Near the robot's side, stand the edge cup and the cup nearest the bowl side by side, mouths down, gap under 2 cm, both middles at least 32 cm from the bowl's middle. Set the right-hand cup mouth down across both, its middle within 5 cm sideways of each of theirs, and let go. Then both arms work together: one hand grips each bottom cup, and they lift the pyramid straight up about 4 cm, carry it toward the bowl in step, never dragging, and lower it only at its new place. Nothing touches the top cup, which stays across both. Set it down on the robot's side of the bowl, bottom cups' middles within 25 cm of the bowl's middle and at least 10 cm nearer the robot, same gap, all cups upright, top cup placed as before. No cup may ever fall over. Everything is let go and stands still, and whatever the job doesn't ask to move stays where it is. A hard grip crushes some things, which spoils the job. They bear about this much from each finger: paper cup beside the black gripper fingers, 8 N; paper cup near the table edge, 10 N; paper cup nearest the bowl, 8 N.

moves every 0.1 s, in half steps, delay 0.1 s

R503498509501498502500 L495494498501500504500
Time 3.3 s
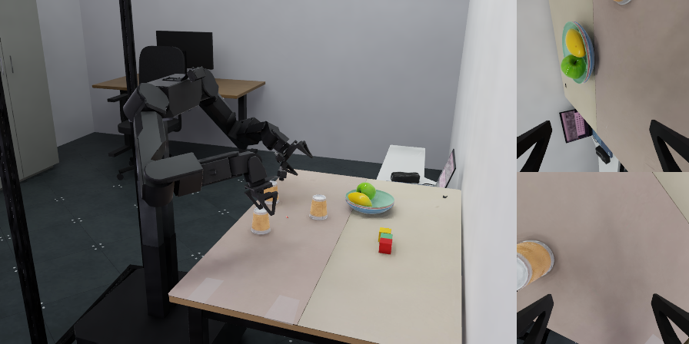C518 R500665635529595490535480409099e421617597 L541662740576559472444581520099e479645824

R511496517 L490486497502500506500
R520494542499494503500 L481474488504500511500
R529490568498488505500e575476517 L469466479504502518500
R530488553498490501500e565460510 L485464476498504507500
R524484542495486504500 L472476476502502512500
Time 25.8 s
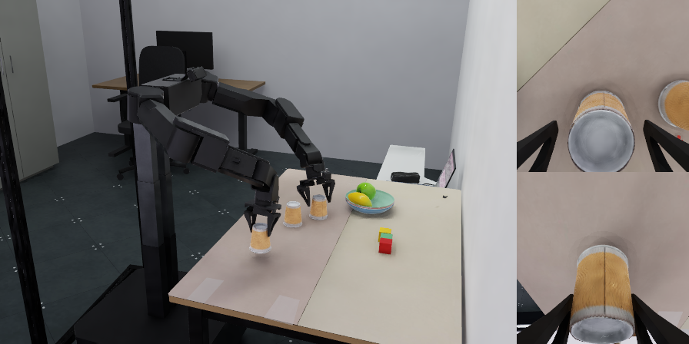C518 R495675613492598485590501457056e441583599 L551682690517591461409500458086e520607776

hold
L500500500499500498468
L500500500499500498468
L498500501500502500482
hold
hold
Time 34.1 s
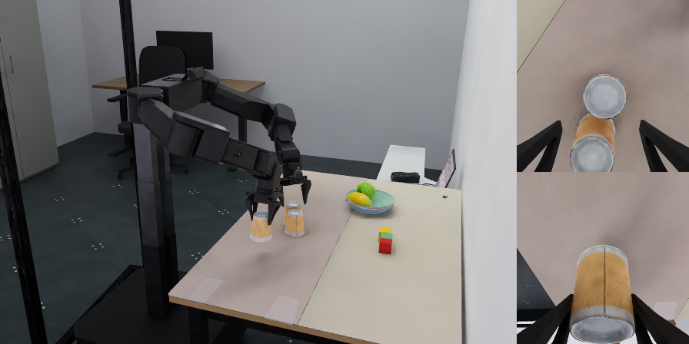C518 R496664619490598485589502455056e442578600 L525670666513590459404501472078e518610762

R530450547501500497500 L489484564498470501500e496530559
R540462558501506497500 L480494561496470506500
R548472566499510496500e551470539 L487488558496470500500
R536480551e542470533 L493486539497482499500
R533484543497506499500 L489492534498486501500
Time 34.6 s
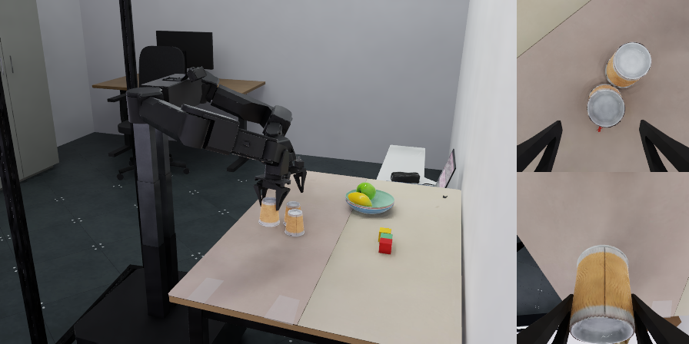C518 R503658630490598486586501449056e448574605 L524667679524589462415502448078e518614772

R537492548500516500500 L496492542498478501500
R538496552500512500500 L493494545498480501500
R546496560499512498500 L498494546497478499500
R544498556500518500500e550490550 L494492547498476501500
R542498555500514500500e548490549 L492494543499482503500
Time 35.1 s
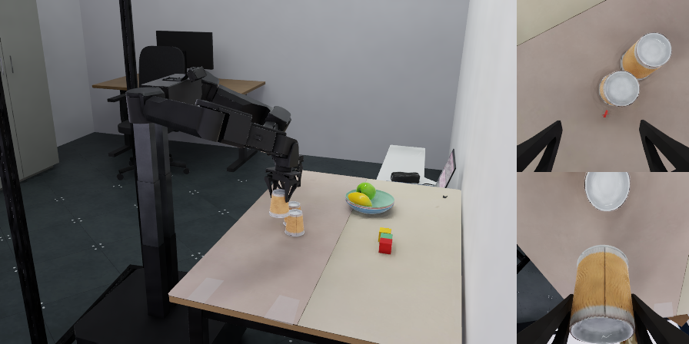C518 R512656642489599487579501438056e457572613 L524666688532589467427501432078e517616776

R542498551496512500500 L494494543498482501500
R545492552499516498500 L498494546499478498500
R537496542499512498500 L494496536500486500500
R530498547 L494500525501492502500
R520506542501506502500e530494540 L499502522500492500500
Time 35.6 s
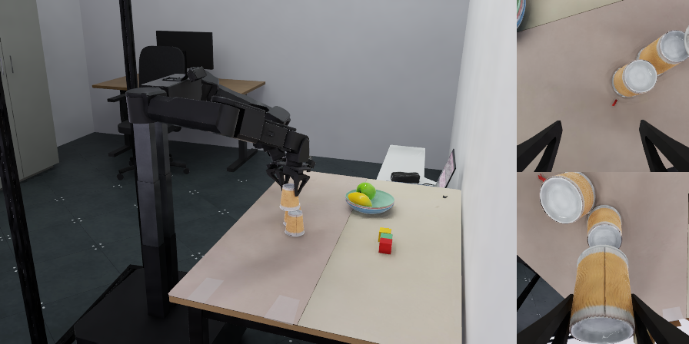C518 R521656655488598487571500430056e468572624 L523664696538588471439500421078e517617779

R517506541e527494539 L501502519500494500500
R515502522 L498504518
R514496516 L501502515
R512498515 L500502513
R510498522 L502502510
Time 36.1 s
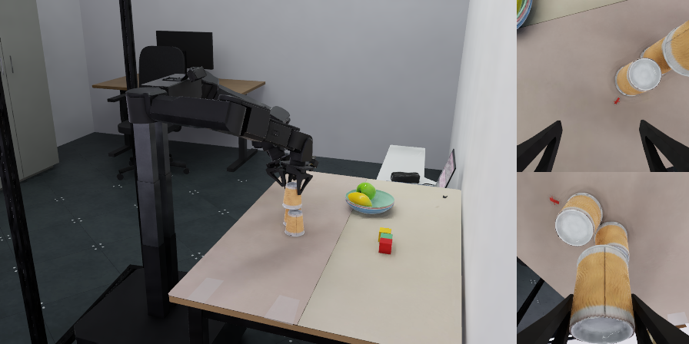C518 R524658661487598488569501428056e472573629 L523663697538588471441500419078e517617780

R508498523 L502502510
R507500519 L502504510
R505500513 L501502508
R506502515 L500502506
R506504517
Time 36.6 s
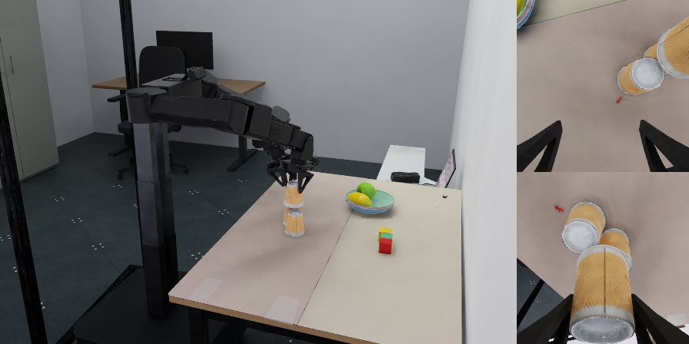C518 R525658664487598488570500428056e473573631 L523664698539588472441500419078e517617781

R503504514
R502502510e506494511
R502500506e503492509
R503498501
R505494502
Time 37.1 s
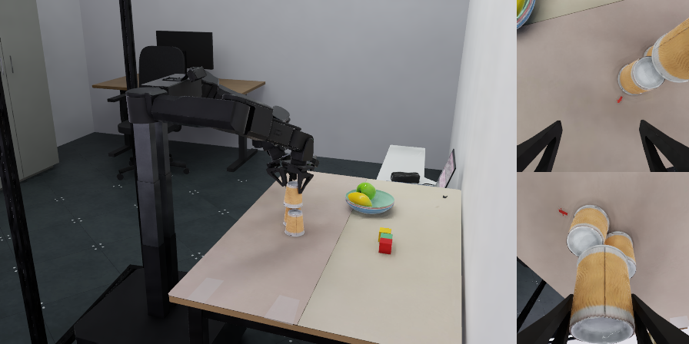C518 R524659666486598488569501428056e474573633 L523664699539588472442500419078e517617781

R504494500
R504494500
R504494500
R504496500
hold
hold
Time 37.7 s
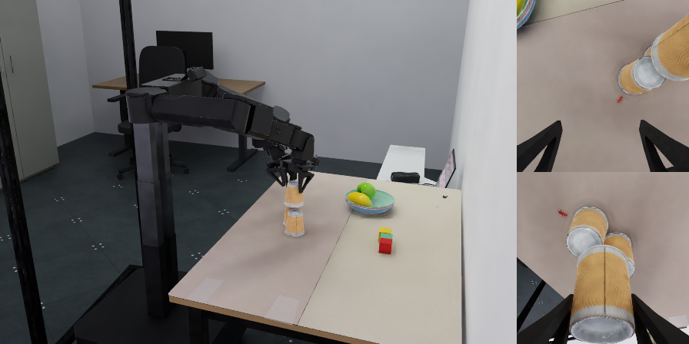C518 R525658666486598488569501428056e475572634 L523664699539588472442500419078e517617781

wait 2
R500506500
R502512499
R502518499
R500522500
R496524501
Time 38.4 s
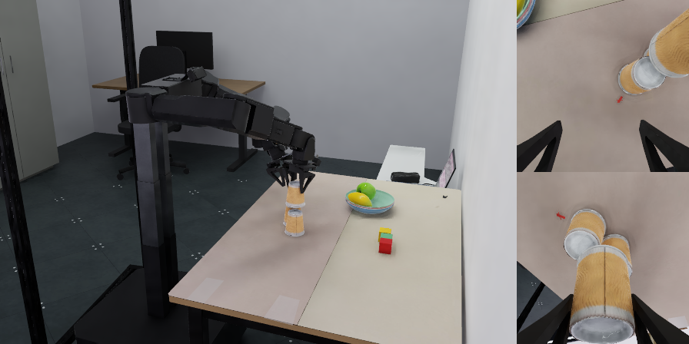C518 R526659666488599488569500428056e475573634 L523664699539588472442500419078e517617781

R492528503
R492524501
R494520500
R494516500
R494516500
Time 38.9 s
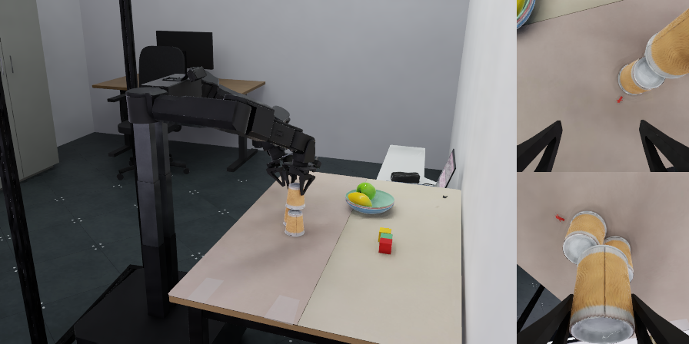C518 R526661666487599489569501427056e475574634 L523664699539588472442500419078e517617781

R494516500
R494516500
R494512502
R498504501
hold
hold
